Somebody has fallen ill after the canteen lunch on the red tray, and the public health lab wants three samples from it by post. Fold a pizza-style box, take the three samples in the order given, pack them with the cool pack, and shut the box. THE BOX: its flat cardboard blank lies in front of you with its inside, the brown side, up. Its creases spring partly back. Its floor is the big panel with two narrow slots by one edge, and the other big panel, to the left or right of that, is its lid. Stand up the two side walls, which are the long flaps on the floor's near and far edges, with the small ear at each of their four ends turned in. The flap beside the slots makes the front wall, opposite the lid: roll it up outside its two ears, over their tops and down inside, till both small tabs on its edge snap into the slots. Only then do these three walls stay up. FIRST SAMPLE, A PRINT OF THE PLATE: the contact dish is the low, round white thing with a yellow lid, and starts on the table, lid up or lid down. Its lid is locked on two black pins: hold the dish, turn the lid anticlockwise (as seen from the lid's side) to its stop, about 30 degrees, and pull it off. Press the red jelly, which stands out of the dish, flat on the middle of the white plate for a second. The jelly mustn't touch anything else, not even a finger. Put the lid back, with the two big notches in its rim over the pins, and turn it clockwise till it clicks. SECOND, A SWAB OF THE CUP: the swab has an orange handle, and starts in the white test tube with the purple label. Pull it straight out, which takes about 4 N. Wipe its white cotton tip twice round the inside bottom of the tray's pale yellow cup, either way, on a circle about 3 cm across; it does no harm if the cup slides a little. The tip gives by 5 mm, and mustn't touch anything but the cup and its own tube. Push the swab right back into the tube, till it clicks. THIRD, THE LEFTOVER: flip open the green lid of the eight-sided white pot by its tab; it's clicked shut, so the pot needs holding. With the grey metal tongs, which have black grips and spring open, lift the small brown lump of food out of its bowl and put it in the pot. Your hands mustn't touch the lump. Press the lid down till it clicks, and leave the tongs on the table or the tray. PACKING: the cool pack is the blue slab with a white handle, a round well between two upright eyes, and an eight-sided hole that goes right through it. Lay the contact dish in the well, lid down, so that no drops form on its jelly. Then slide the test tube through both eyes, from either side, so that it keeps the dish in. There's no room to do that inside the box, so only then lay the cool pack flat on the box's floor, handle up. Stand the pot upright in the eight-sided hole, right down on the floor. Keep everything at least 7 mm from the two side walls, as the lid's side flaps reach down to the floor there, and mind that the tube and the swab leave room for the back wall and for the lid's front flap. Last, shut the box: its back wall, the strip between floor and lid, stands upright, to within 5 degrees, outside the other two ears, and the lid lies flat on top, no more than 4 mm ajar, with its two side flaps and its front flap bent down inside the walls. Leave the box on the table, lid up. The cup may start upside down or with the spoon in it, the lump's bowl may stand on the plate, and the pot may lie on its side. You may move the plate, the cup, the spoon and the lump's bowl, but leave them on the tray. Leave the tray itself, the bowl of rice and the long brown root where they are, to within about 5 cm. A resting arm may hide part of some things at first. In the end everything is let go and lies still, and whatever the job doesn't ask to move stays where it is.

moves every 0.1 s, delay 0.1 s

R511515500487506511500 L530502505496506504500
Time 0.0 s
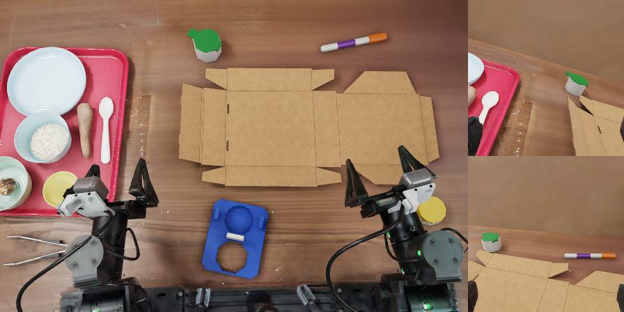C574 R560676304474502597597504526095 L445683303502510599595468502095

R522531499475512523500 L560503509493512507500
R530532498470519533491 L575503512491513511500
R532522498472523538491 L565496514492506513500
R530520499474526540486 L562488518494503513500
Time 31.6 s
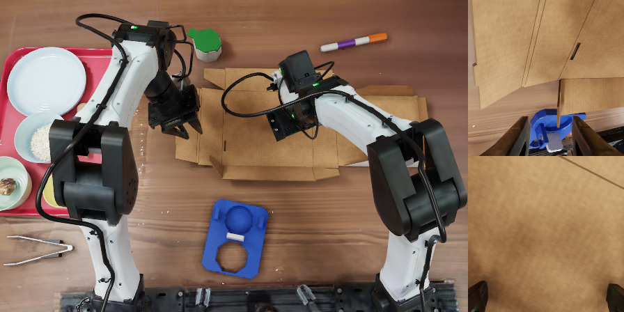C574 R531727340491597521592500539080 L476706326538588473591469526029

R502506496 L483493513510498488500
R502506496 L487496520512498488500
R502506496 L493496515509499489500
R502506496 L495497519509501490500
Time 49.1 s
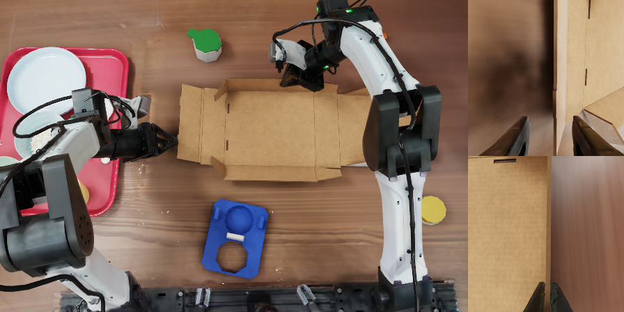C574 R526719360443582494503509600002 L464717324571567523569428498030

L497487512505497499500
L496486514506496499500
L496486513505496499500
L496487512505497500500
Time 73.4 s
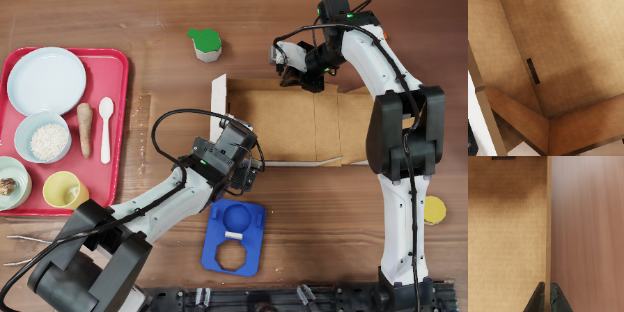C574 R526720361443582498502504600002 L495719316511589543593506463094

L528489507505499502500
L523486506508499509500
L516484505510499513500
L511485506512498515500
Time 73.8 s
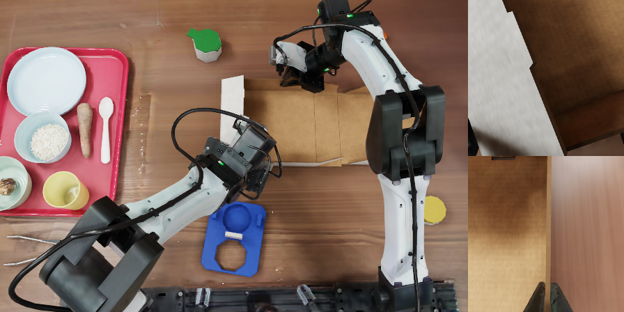C574 R526720361443582498502504600002 L501718315507589545591513461094

L508486507512497514500
L507487507512497514500
L510490508510497510500
L514492508508497505500
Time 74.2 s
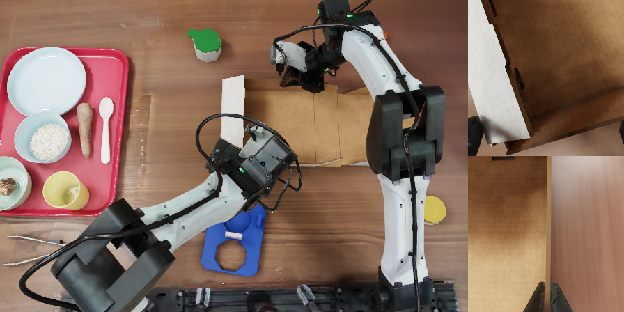C574 R526720361443582498503505600002 L502715314494585553587531462094

L516495508504497500500
L518497506502497496500
L519499506500497494500
L519499506500498494500
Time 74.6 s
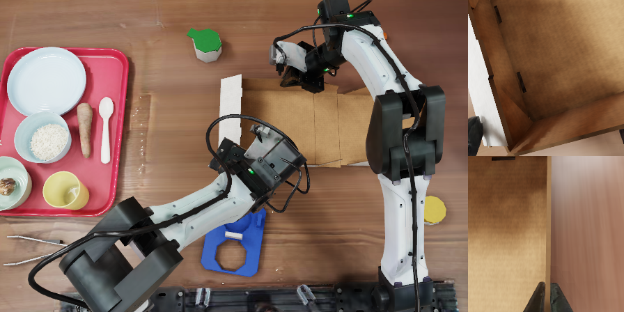C574 R526720361443582498503505600002 L503715315491584554587533463094

L521501505498498490500
L522503505496499487500
L522503504496499487500
L519505503494499486500
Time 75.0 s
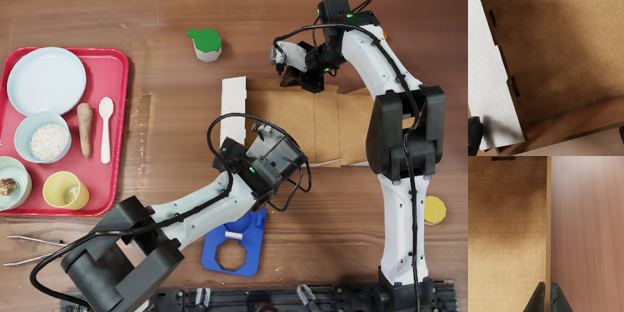C574 R526720361443582498503505600002 L506715316496585553589527463094

L515506503493499485500
L513506502494499488500
L510505500496499492500
L507504499498499495500
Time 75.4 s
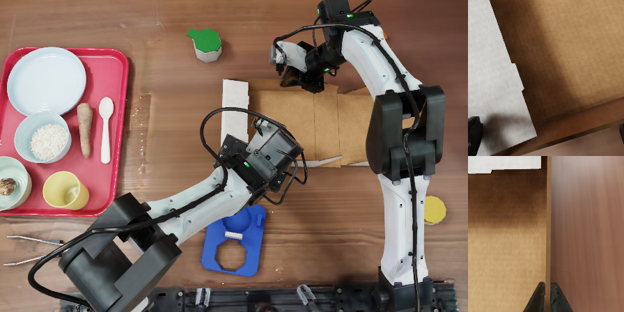C574 R526720361443582498503505600002 L509716316505587549591516462094

L505503500498498496500
L503503500499498497500
L502503500499498498500
L502503500
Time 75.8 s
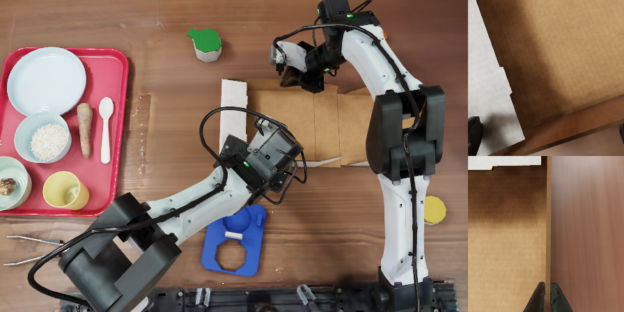C574 R526720361443582498503505600002 L510716316507587549591514462094

L500503500
L500503500
L500503500
L500503500
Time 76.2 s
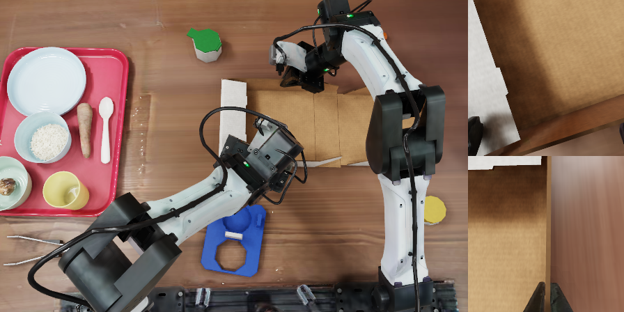C574 R526720361443582498503505600002 L510716316508587548592512463094

L500503500
L499502500
hold
hold
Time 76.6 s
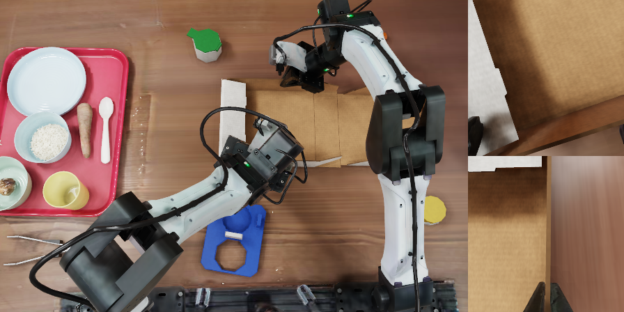C574 R526720361443582498503505600002 L510716316508587548592512463094

hold
L499498501495500495500
L498495501490499489500
L497492502489499484500
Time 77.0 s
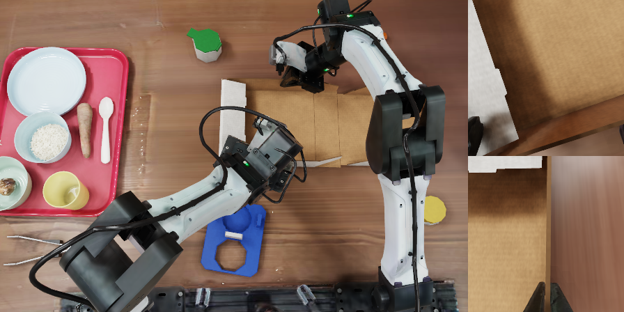C574 R526720361443582498503505600002 L510716316510588546593509463094

L496488502490499482500
L493487503492499485494
L490487504494500488494
L488489505495500490484
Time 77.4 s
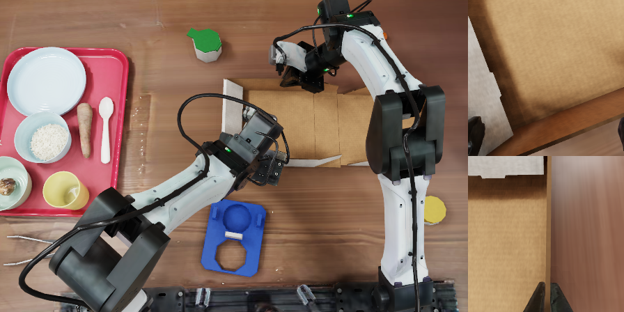C574 R526720361443582498503505600002 L510716317525591535593489464091

L485489506496500491487
L485491505496500493482
L485493503496501495488
L485494503497501499483
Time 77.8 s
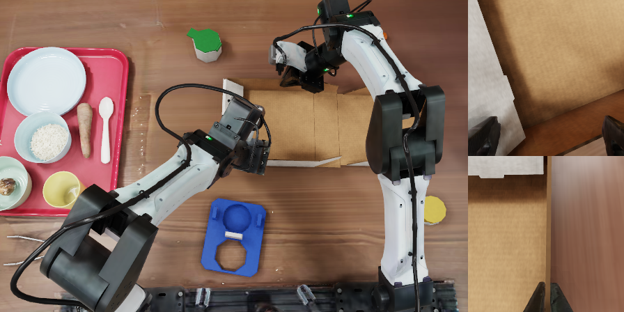C574 R526720361443582498503505600002 L506715319535589528591474468065

L486494503498500501488
L485494506498498503482
L486495507498497503488
L486495509498496504483
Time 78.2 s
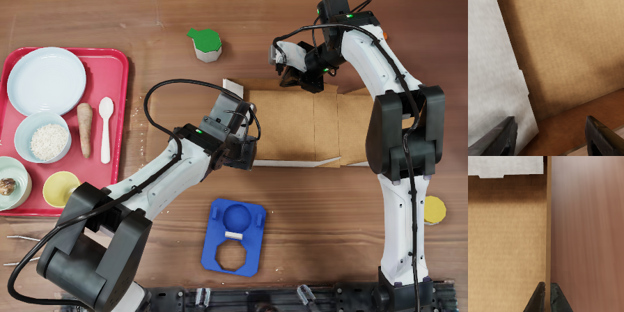C574 R526720361443582498503505600002 L503715319535590525592473471044

L487497510499495505488
L487497511500493508482
L486498510500491510488
L487497511501486514484
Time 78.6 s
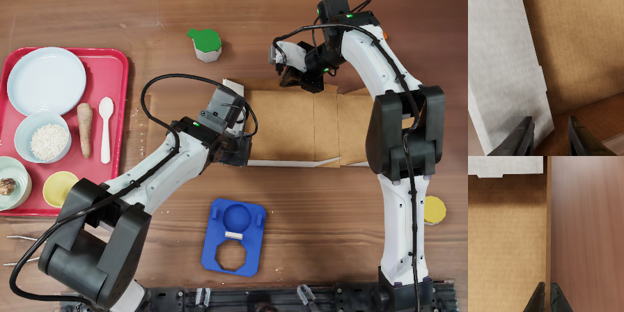C574 R526720361443582498503505600002 L500715320531593522594475476021

L488496511502483517490
L489495511504483520494
L491495510505484521500
L492494510506488523495
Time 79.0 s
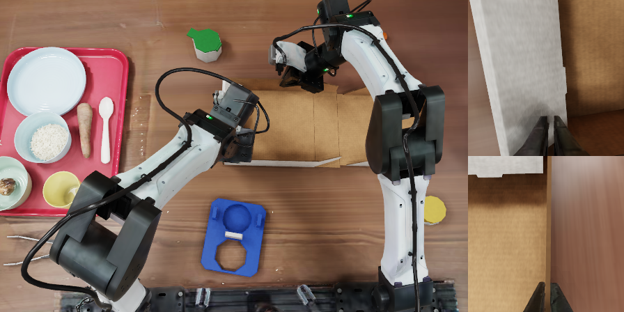C574 R526720361443582498503505600002 L498716321511597522599491491003

L493494510506492525500
L494494511506496526500
L494494511506497526500
L493493510506498526500
